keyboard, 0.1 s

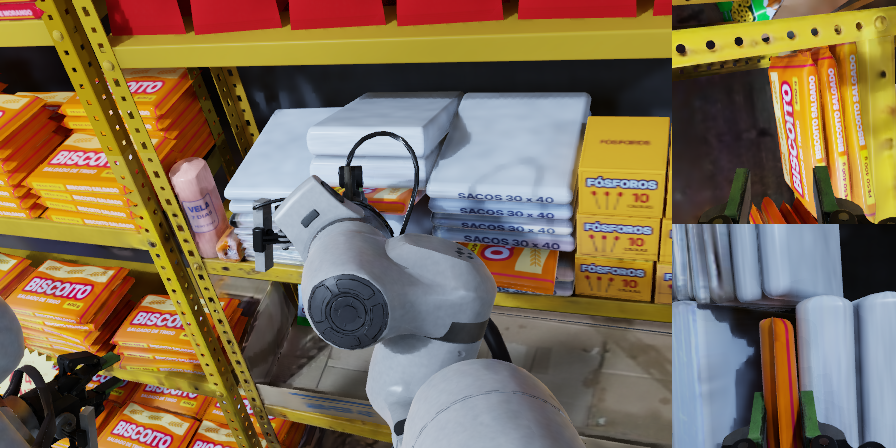R -99 587 773, -4 37 93, 14 -92 38, 23. L -567 895 833, 50 36 79, -19 93 -30, 42. Camera 1042, -13 62 78, 98 20 0

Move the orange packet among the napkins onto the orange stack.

R> a2 s4 x23 L> x1
